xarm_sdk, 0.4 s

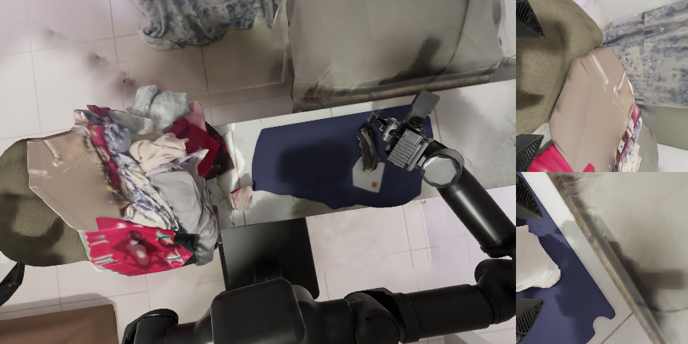R 449 -474 51, 38 -26 -89, -56 -83 0, 90. L 263 546 310, 72 -40 -57, -49 -87 -1, 103. Camera 308 -55 990, 5 1 -100, -16 -99 -2
right.set_servo_cartesian([448.7, -474.0, 50.5, 179.8, -27.7, -33.8])
right.set_gripper_position(739)
left.set_servo_cartesian([262.7, 546.3, 310.2, -179.2, -55.2, -30.3])
left.set_gripper_position(850)

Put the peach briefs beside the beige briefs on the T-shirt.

right.set_servo_cartesian([449.4, -474.9, 75.9, 180.0, -27.8, -33.8])
right.set_gripper_position(849)
